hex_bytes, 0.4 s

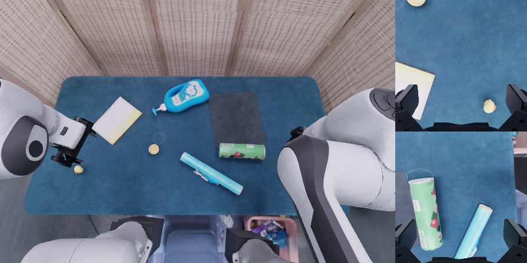R 273 560 129, -1 100 -1, -15 -1 -99, 85. L -365 602 180, 2 100 0, -28 0 -96, 85. Camera 875, 0 93 37, 100 0 0

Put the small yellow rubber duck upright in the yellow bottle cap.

80080080080080080000342C9E7AF48047E69B8003
